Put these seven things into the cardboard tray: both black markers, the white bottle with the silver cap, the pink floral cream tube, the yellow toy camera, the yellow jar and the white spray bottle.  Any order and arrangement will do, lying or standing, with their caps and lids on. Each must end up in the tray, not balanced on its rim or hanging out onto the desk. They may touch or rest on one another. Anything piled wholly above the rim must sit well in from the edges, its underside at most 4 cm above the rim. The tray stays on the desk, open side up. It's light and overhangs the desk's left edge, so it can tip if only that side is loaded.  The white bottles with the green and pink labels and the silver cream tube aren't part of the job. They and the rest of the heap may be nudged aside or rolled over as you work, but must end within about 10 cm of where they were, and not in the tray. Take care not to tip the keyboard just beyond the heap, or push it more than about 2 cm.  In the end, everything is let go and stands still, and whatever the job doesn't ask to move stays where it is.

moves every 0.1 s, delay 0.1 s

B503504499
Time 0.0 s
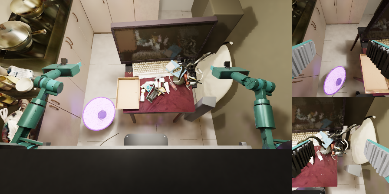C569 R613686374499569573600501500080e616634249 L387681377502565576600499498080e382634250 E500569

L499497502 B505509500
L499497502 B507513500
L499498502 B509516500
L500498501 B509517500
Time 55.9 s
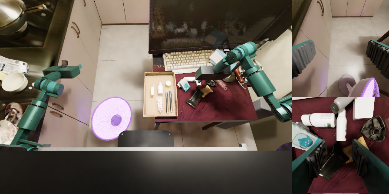C568 R588689352499599517600501499039e630623285 L388682378502565576600499498080e384634250 E500568

hold
hold
R500504501
R500508503
R501515504500501499500
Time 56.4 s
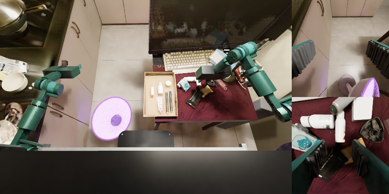C568 R588689353499599517600501500039e630623285 L388682378502565576600499498080e384634250 E500568

R501520505
R499523504
R499524504
R499523504
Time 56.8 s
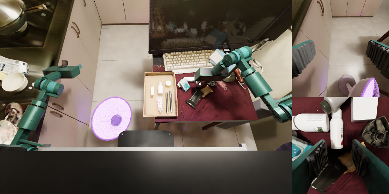C568 R589698355500599517600500499039e628624284 L388682378502565576600499498080e384634250 E500568

R500522504
R500516503
R499510501
R500505501500500500495
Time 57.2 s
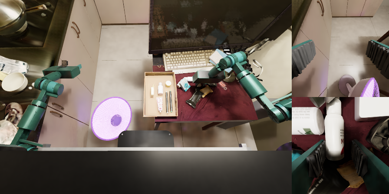C568 R589706356500599517600500498039e625624284 L388682378502565576600499498080e384634250 E500568

R500502501500500500495
R500501500500500500490
R500501500500500500490
R500501500500500500490
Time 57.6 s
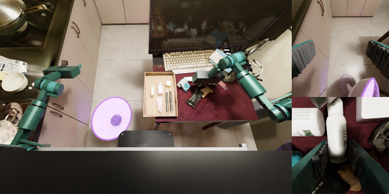C568 R589707356500599517600500498028e625624284 L388682378502565576600499498080e384634250 E500568

R500500500500500500490
R500500500500500500495
R500501500500500500495
R500498499496500500495
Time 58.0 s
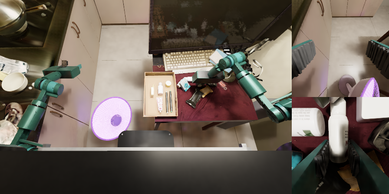C568 R589707356500599517600500498028e625624285 L388682378502565576600499498080e384634250 E500568

R500495499492500501505
R499490500487501501500
R499487500484501500500
R498486497486500500500
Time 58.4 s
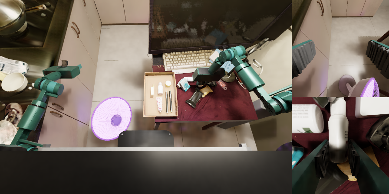C568 R589704355500600502600500498028e622621292 L388682378502565576600499498080e384634250 E500568

R498487492488500501500
R499490487493500501500
R500493485
R498491481
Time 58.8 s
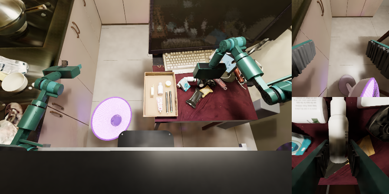C568 R587699350498599488600502499028e620617298 L388682378502565576600499498080e384634250 E500568

R496487481
R487480483502500500500
R478475483
R467477482503500500500
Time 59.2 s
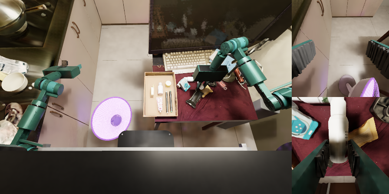C568 R584692344499599489600501498028e621620293 L388682378502565576600499498080e384634250 E500568

R459481482505500500500
R452490479505499500500
R448498477506499500500
R443501475506499500500e461512479
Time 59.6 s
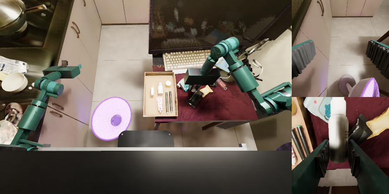C568 R564685335500600497600500498028e611624288 L388682378502565576600499498080e384634250 E500568

R441501474506500500500e457510478
R439500474506500501500
R440500474506499501500
R443500475506499500500
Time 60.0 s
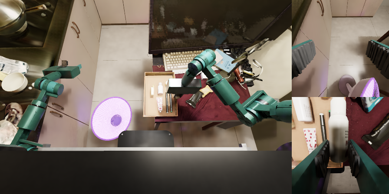C568 R542686326500600506600500498028e596627281 L388682378502565576600499498080e384634250 E500568

R445500476506499500500
R451506479505500500500
R456513481504500501500
R466523485504499501500
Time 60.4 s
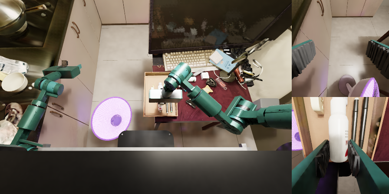C568 R520688316500599514600500498028e581626274 L388682378502565576600499498080e384634250 E500568

R474529488
R486531493
R493530497501500500500
R497522499e501499507
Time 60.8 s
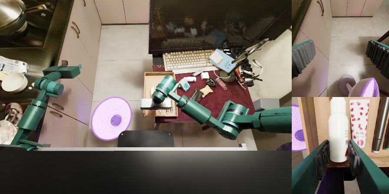C568 R511700312499599517600501499027e575625270 L388682378502565576600499498080e384634250 E500568

R499515499e503498510
R501508502500500500514
R501503501500500500511
R500501500500500500505
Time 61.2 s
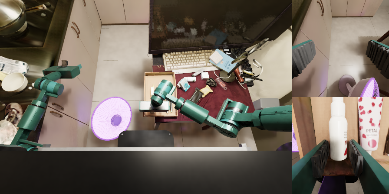C568 R510705311499599517600501499039e575624271 L388682378502565576600499498080e384634250 E500568

hold
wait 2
R500493500
R500486500
R501473501
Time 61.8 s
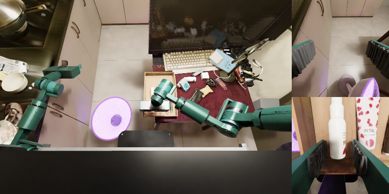C568 R510702311499599517600502499039e576624272 L388682378502565576600499498080e384634250 E500568

R503462502
R512454509
R522450516501500500500e516497524
R532451524502500499540e522496530
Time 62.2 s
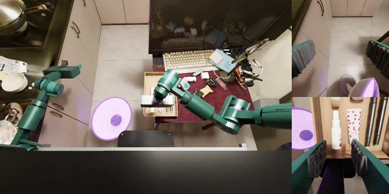C568 R515683315499599517600502499039e580624277 L388682378502565576600499498080e384634250 E500568

R538452529502500499540
R542461531502500500532
R543470532502500500521
R541484529502501499510
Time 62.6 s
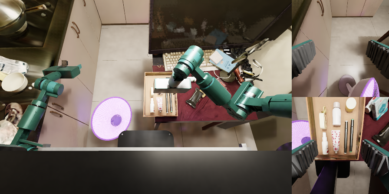C568 R532666327499598520600501499079e590622288 L388682378502565576600499498080e384634250 E500568

R537494527
R527499519
R518500513501500500500
R508500506
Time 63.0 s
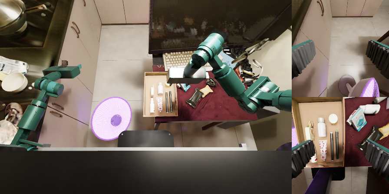C568 R544664336500598521600500498079e599621292 L388682378502565576600499498080e384634250 E500568

R502500502
R500501500
hold
hold
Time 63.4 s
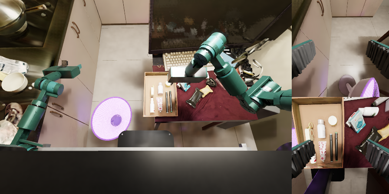C568 R544664336500598522600501499079e600621293 L388682378502565576600499498080e384634250 E500568

hold
hold
hold
hold
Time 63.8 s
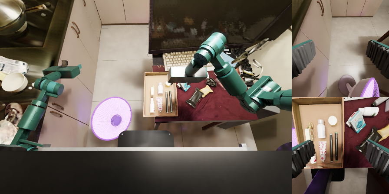C568 R544664336500598522600501499079e600621293 L388682378502565576600499498080e384634250 E500568

hold
hold
hold
hold
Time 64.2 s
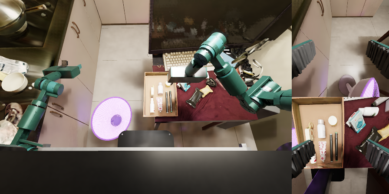C568 R544664336500598522600501499079e600621293 L388682378502565576600499498080e384634250 E500568

hold
hold
hold
hold
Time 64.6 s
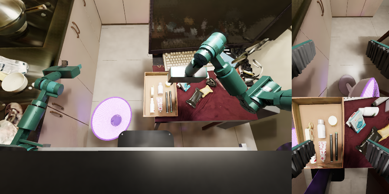C568 R544664336500598522600501499079e600621293 L388682378502565576600499498080e384634250 E500568

done
